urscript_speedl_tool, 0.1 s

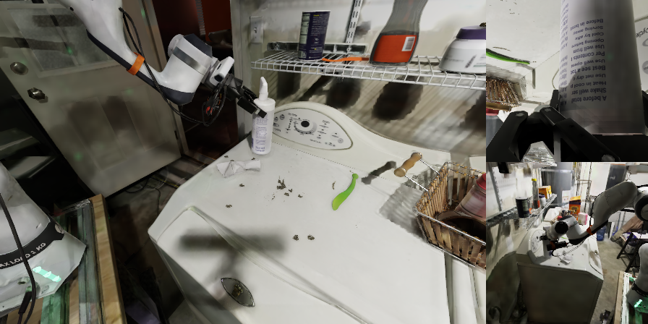R 62 274 661, 79 61 -5, 5 2 100, 75. Camera 444, -2 60 80, 100 4 0

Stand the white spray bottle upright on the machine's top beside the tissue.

speedl(in_tool([-0.001, -0.001, 0.007, 0.00, 0.00, 0.00]), a=5)
rq_move(153)
